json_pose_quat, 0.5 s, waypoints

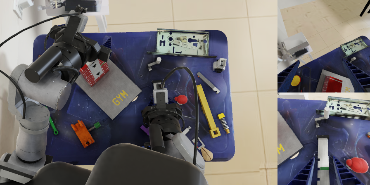R 341 -15 34, 65 26 -71, 39 -92 2, 45. L 435 219 252, 79 -12 -60, -15 -99 0, 103. Camera 138 -1 1166, 18 5 -98, 28 -96 0
{"right": {"position": [0.341, -0.015, 0.034], "rotation": [0.066, -0.906, -0.187, -0.373], "gripper": 0.045}, "left": {"position": [0.435, 0.219, 0.252], "rotation": [0.034, 0.893, -0.065, 0.444], "gripper": 0.103}}

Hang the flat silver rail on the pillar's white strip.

{"right": {"position": [0.349, -0.010, 0.024], "rotation": [0.067, -0.906, -0.187, -0.373], "gripper": 0.044}}
